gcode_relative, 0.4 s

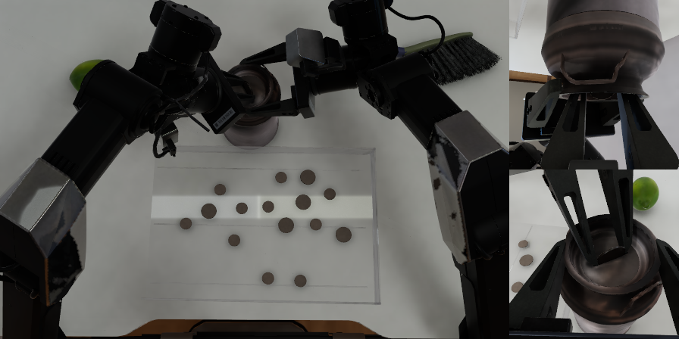R 409 16 154, -9 96 -25, 99 10 1, 70. L 404 29 153, 32 -54 -78, 86 51 0, 26. Camera 103 1 876, 25 1 -97, 0 -100 -1

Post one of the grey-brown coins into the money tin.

T1 G91 G1 X0.0 Y0.0 Z0.0 A0.0 B0.0 C0.0 S58.7
T2 G91 G1 X-0.2 Y-0.1 Z0.4 A0.0 B0.0 C-0.1 S38.6
